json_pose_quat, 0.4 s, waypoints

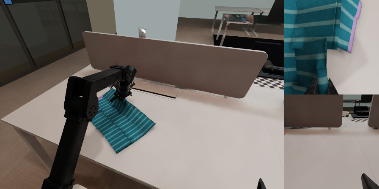R 246 -284 167, 100 7 -3, 7 -100 -2, 87. L 536 363 81, 34 34 -88, 90 -40 19, 12. Camera -39 6 603, 74 30 -60, 37 -93 0
{"right": {"position": [0.246, -0.284, 0.167], "rotation": [0.030, -0.716, -0.018, -0.697], "gripper": 0.087}, "left": {"position": [0.536, 0.363, 0.081], "rotation": [0.047, -0.800, -0.546, -0.245], "gripper": 0.012}}

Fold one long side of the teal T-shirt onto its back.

{"right": {"position": [0.246, -0.285, 0.167]}, "left": {"position": [0.509, 0.381, 0.102], "rotation": [0.044, -0.792, -0.549, -0.265], "gripper": 0.000}}
